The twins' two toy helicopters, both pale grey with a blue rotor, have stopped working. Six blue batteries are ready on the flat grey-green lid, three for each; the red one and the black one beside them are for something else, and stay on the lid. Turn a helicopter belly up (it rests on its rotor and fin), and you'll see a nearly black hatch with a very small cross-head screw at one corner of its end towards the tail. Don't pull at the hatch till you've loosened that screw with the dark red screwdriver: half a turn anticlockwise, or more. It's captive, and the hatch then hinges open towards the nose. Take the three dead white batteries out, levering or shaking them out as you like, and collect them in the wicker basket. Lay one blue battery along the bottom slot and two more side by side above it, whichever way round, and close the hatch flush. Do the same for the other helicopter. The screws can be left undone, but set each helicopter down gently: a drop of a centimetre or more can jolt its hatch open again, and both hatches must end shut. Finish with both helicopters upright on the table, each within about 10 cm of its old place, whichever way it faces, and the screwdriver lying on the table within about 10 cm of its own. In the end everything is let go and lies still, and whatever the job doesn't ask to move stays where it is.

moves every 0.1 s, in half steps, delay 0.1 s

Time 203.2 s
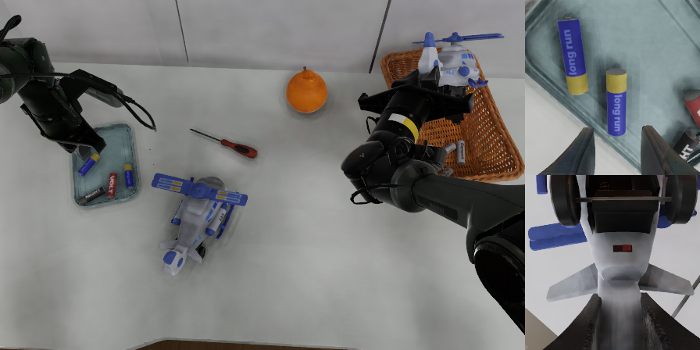C561 R562636371550510586426556536016 L416678361498600498588501452025

R422470459481464439490
R432470457483466435490
R442476456483468433490
R446480456483468433490
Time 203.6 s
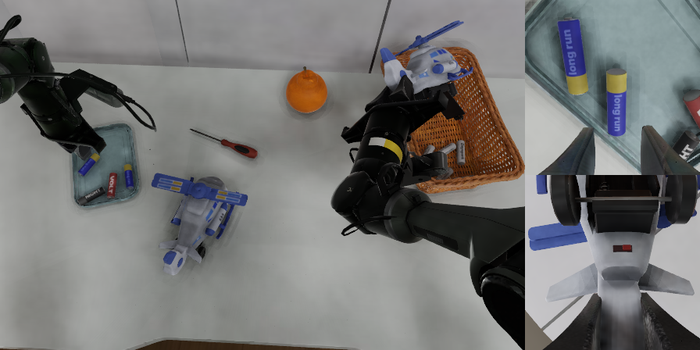C561 R550635364533508594444582512016 L416678361498600498588501452025

R454486456485470433490
R456490458485470433490
R458496458485468431490
R462500458485468431490
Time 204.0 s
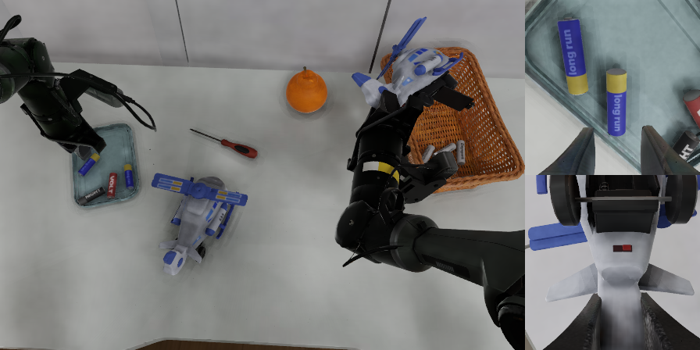C561 R543636357519509598477597495016 L416678361498600498588501452025

R464506456485468431490
R466510455485470431490
R468514455487470431490
R468518455487468431490
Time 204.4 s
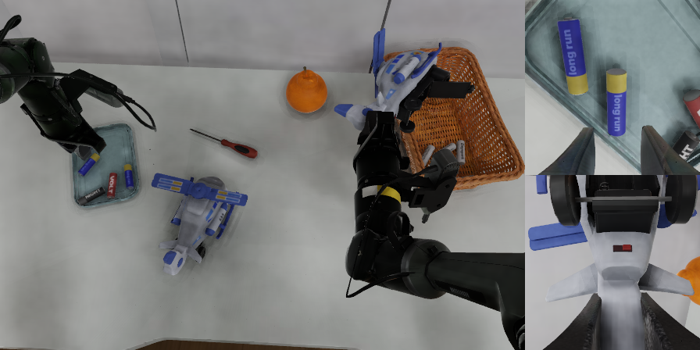C561 R538640350506515599516597484016 L416678361498600498588501452025

R470522455487466431490
R472524453489466432490
R472526453489466432490 L500522500
R474528451491464432490 L500544500
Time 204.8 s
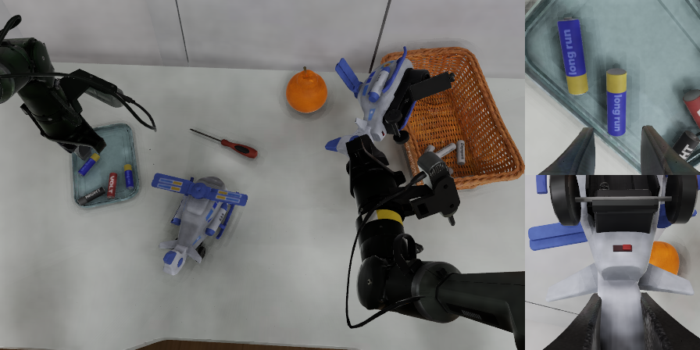C561 R535647343494524597554583483016 L416678361498600498588501452025

R474532449491462432490 L500552500
R474534449493462434490 L500548500
R472538447493460436490 L500538502
R472540445493458436490 L500530504
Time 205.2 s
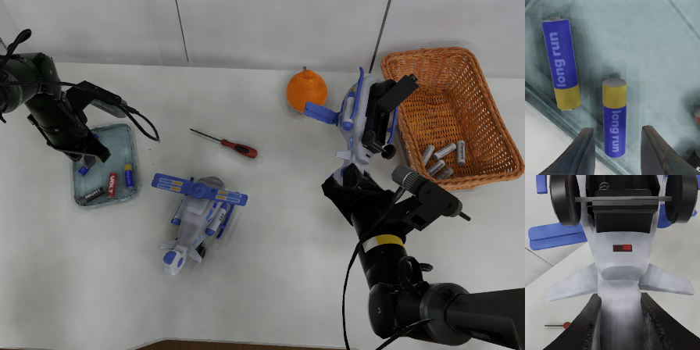C561 R531655334484535592583556493016 L416686360498600497588500453025

R469544441493456438490 L500528504
R467548437495454440490 L500528502
R463552434495450442490 L500520502
R461556430496448444490 L500512500
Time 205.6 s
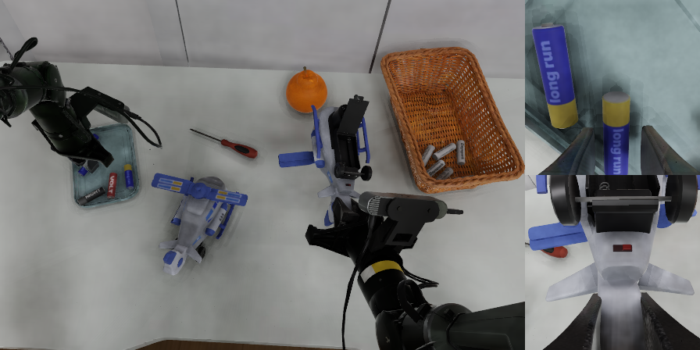C561 R527663324474546585595526515016 L416690360498600497588501453025

R461562430494450448490 L500506502
R463564432494452452490
R474562451497468470490 L500502502502500500483
R485558471499482484490 L500502502502500500483
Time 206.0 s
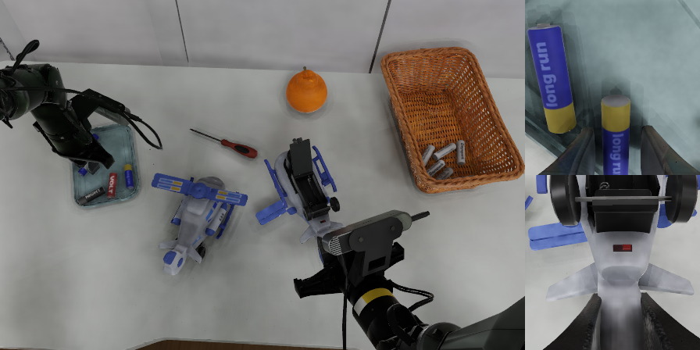C561 R522674312466558574591502541016 L416690361498600498588501453017

R493540488502494496490 L500502500500500500492
R496518500
R498514500
R500516498
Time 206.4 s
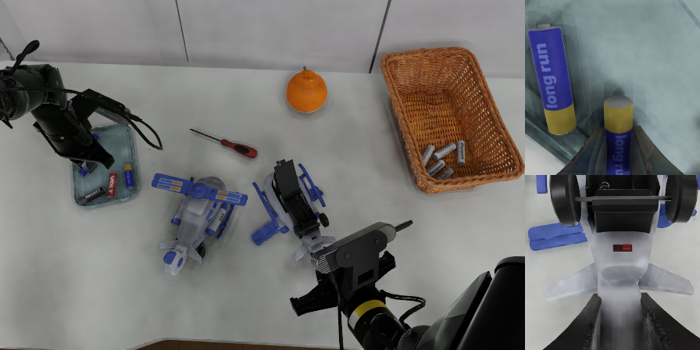C561 R521679311465558573590500543016 L416690361498600498588501453013

R500514498 L500502500500500500504
R502512496
R502510496
R502510496
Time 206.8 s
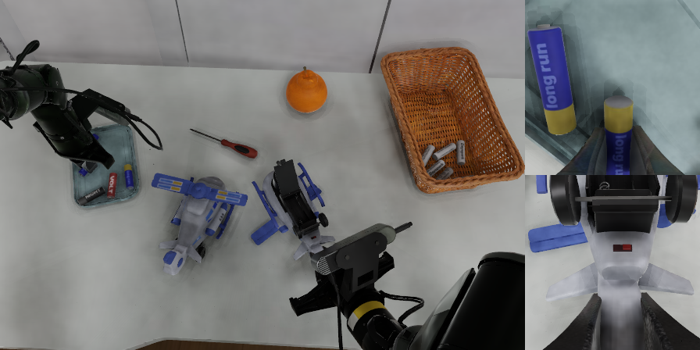C561 R521679312464557574590500543016 L416690361498600498588501453013

R502510496
R502510496
R502510496
R502510496
R504508496
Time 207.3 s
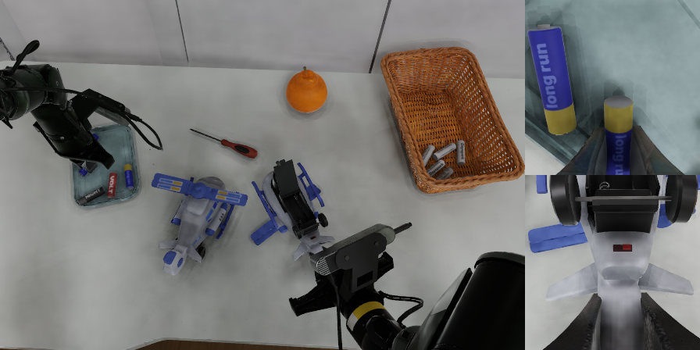C561 R520679312464556574590500543016 L416690361498600498588501453013

R504506496
R504508496
R504506496
R504506496
R502506498
R502506498
R502506498
R502506498
R502504498
R502504498
R502504498
R502504498
R502504498
hold
L510470502502498500500
L522440503502494500500
L570422505508474500500
L617410509514456501500
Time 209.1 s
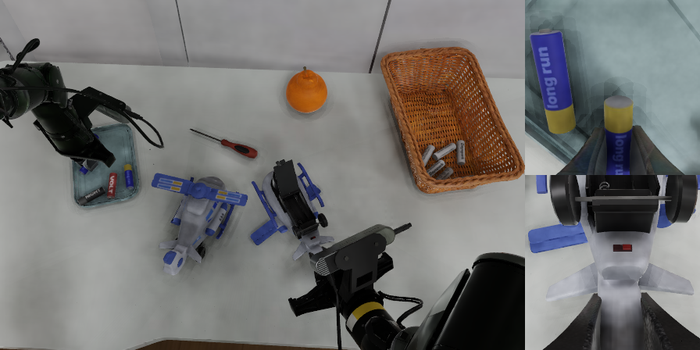C561 R520679312464556574590500543016 L419686361498600500590501456013

L648410500516446499500
L656416485514444497500
L649420467512446495500
L642418458512448493500
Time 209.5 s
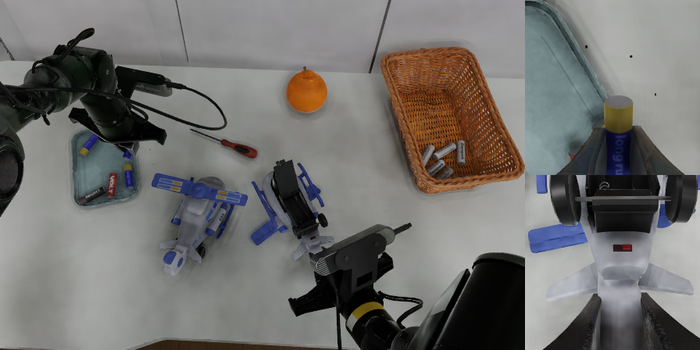C561 R520679312464556574590500543016 L445675361499600508599503483013

L638418442510452492500
L633418432508454490500
L625420418505458488500
L620422411501460488500
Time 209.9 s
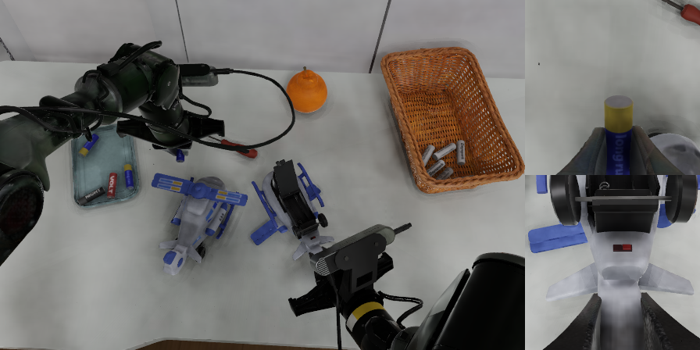C561 R520679312464556574590500543016 L469664352502599513600497508013

L616430401497462488500
L616438397493464488500
L624456406489466488500
L632474416487466489500
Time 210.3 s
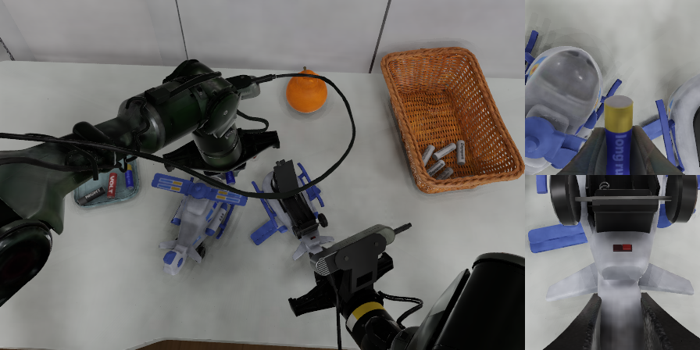C561 R520679312464556574590500543016 L490657336506599511596491526013

L624504443483468489500
L612534461481470489500
L573542481486478495500
L544538492492486496500
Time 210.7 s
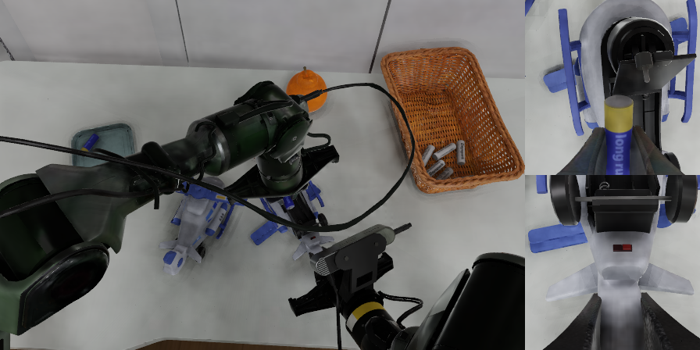C561 R520679312464556574590500543016 L510662328510599505591489541013

L518516497496492498500
L510496500
L508484504
L506480504
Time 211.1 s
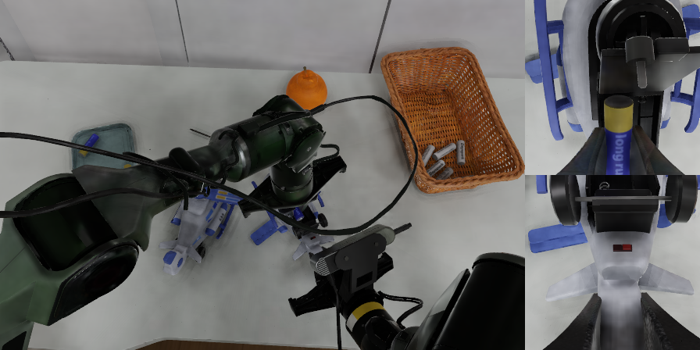C561 R520679312464556574590500543016 L511667327510600502590491543013

L504482504
L504482502
L502484502
L500488500
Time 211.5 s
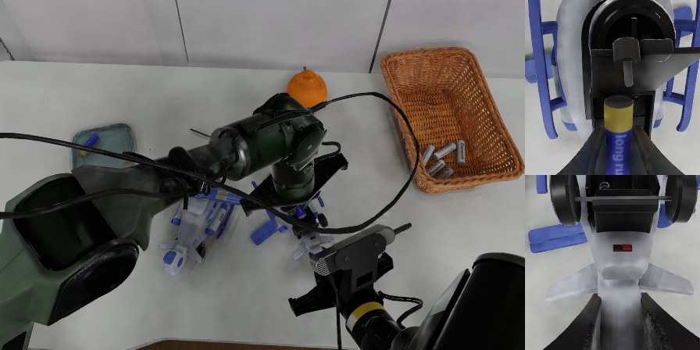C561 R520679312464556574590500543016 L512666328511599503589489544013

L500490498
L498492498
L500494500
hold
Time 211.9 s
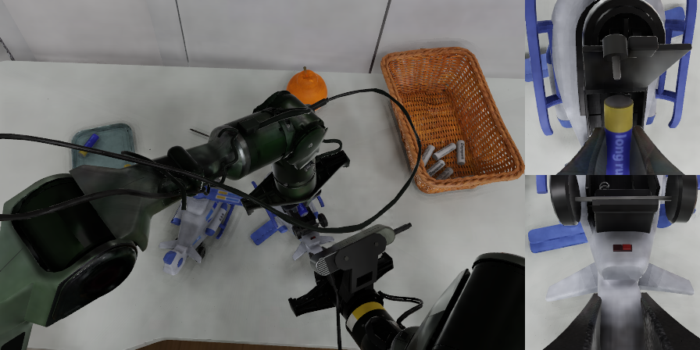C561 R520679312464556574590500543016 L512664328512599504589488544013

hold
hold
hold
L500504496
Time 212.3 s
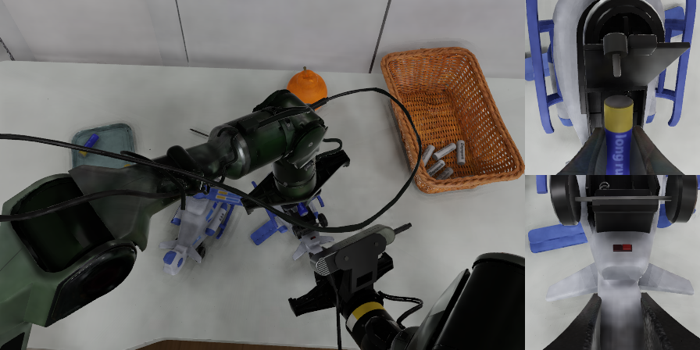C561 R520679312464556574590500543016 L512664328511599503589489544013

L502506494
L502514494
L500522496
L498526498
L502528502
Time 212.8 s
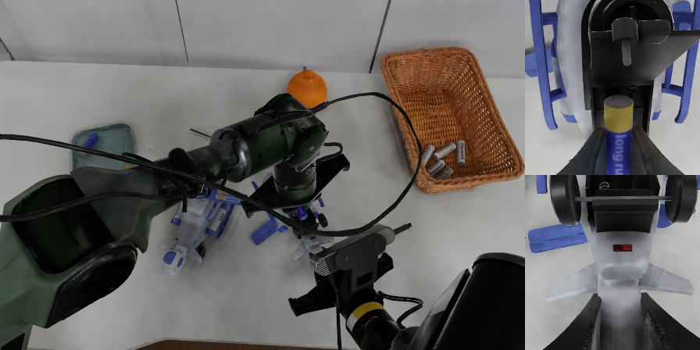C561 R520679312464556575590500543016 L512666327510599502589490544013

L502522502
L502518502
L500516502500500500514
L500516502500500502508
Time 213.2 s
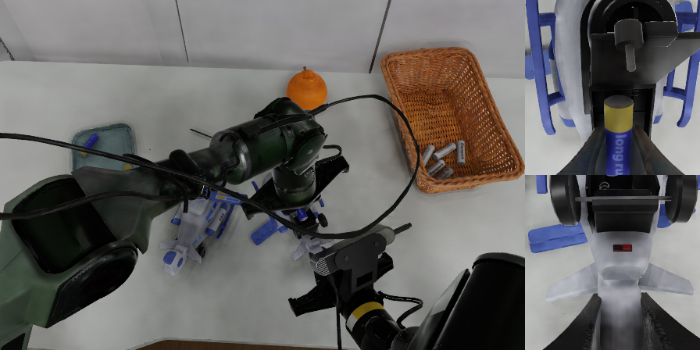C561 R520679312464556575590500543016 L512666327511599503589489544017

L500516502
L500514500
L500508500
L500508500
